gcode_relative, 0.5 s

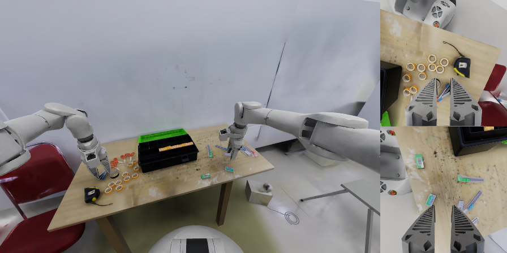R 530 -223 87, 17 1 -98, 98 6 17, 52. L 397 485 84, 6 4 -100, -55 83 0, 43. Base. Camera -119 26 672, 86 0 -50, -1 -100 -1

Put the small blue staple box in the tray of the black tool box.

T2 G91 G1 X0.0 Y0.0 Z0.0 A0.0 B0.0 C0.0 S42.8
M100 (base) 23.0 11.3 -1.3
